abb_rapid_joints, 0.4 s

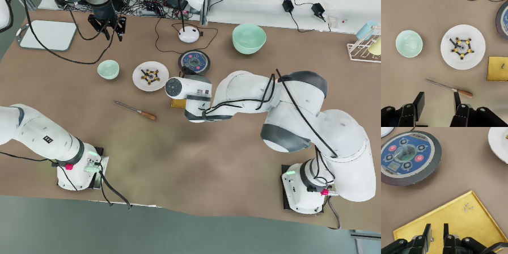R joints 86 42 -27 -102 -25 143 115, 400 37 72, 52 -14 -84, -43 -90 -11, 22. L joints -28 -18 4 -125 2 106 -26, 422 352 384, 0 0 -100, 2 -100 0, 46. Camera -230 -12 1044, 40 3 -92, 9 -100 1
T_ROB_R: MoveAbsJ [85.9,41.9,-26.6,-101.5,-25.2,142.8,114.6], vmax, fine, tool0;
T_ROB_R: g_MoveTo 22.2;
T_ROB_L: MoveAbsJ [-27.9,-18.4,3.6,-125.0,1.9,106.3,-25.6], vmax, fine, tool0;
T_ROB_L: g_MoveTo 46.1;

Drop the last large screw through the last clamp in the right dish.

T_ROB_R: MoveAbsJ [86.6,49.9,-26.3,-91.6,-26.8,136.1,113.0], vmax, fine, tool0;
T_ROB_R: g_MoveTo 21.9;
T_ROB_L: g_MoveTo 45.4;
